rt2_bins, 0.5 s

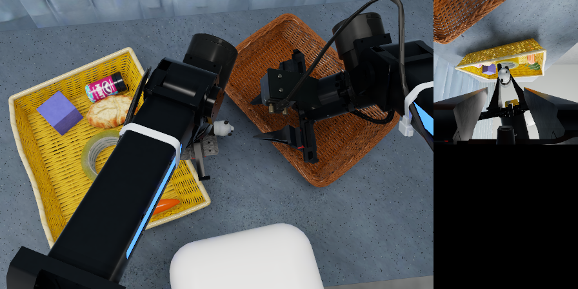R 408 -115 196, 14 78 -61, -98 18 0, 56. L 428 -16 153, 20 -2 -98, -98 7 -20, 30. Camera 173 8 821, 32 -7 -95, -22 -97 0

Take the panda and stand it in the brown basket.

0 128 128 128 128 128 128 88 126 123 128 127 128 126 255
